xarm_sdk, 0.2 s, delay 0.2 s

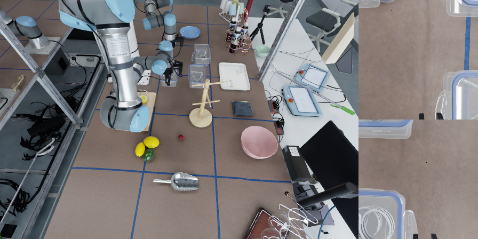R 281 -179 79, 0 8 -100, 0 -100 -8, 19. L 277 77 81, 0 -9 -100, 1 -100 9, 19. Camera 396 -1134 1002, -2 57 -82, 100 5 1
right.set_servo_cartesian([281.3, -178.8, 78.9, -175.5, -0.2, 0.1])
right.set_gripper_position(188)
left.set_servo_cartesian([276.9, 76.7, 80.8, 175.1, 0.2, 0.6])
left.set_gripper_position(183)

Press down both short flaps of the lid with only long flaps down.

right.set_servo_cartesian([280.7, -172.3, 67.0, -175.4, -0.1, 0.4])
right.set_gripper_position(191)
left.set_servo_cartesian([276.5, 72.1, 67.9, 175.1, 0.1, 0.6])
left.set_gripper_position(184)
